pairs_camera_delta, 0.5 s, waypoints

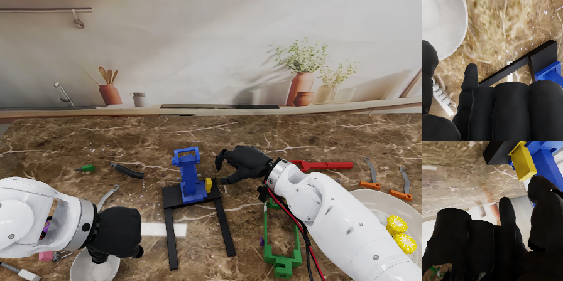R 27 91 663, -89 42 18, 20 72 -66, 28, tips 3 -129 200, 14 -162 190, -25 -133 94, -8 -135 88, 8 -125 80. L -204 235 526, -29 77 56, 80 -12 59, 39, tips -16 124 202, -3 170 194, -23 131 94, -13 128 84, 4 124 76. Camera 625, 0 -69 -73

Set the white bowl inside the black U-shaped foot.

R: position x=+62 y=+37 z=-24 rotation rx=+19.5 ry=+0.5 rz=-26.9 grip=+7 thumb thumb_x=-2 thumb_y=+2 thumb_z=+1 index index_x=-1 index_y=-2 index_z=+1 little little_x=+0 little_y=+0 little_z=+0 | L: position x=+2 y=+1 z=+1 rotation rx=+0.0 ry=+0.4 rz=+0.4 grip=-22 thumb thumb_x=+12 thumb_y=+12 thumb_z=-5 index index_x=+8 index_y=-14 index_z=-8
